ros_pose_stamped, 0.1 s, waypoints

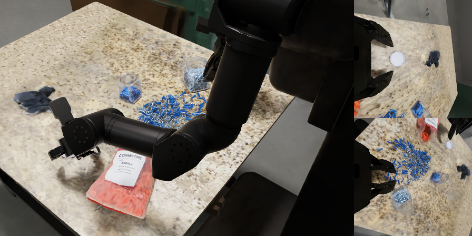R 310 -107 124, 33 21 -92, 55 -84 1, 27. L 507 375 44, 62 -19 -77, -29 -96 0, 85. Camera -206 730 898, 43 -56 -71, -79 -61 0
right_pose: {position: {x: 0.3105, y: -0.1069, z: 0.1242}, orientation: {x: -0.939, y: -0.282, z: -0.191, w: 0.053}}
right_gripper: {position: 0.0266}
left_pose: {position: {x: 0.5065, y: 0.3755, z: 0.0436}, orientation: {x: 0.929, y: -0.138, z: 0.339, w: 0.049}}
left_gripper: {position: 0.0853}

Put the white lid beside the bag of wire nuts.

right_pose: {position: {x: 0.3185, y: -0.1054, z: 0.0997}, orientation: {x: -0.935, y: -0.317, z: -0.150, w: 0.044}}
right_gripper: {position: 0.0274}
left_pose: {position: {x: 0.5075, y: 0.3746, z: 0.0446}, orientation: {x: 0.929, y: -0.141, z: 0.340, w: 0.048}}
left_gripper: {position: 0.0848}
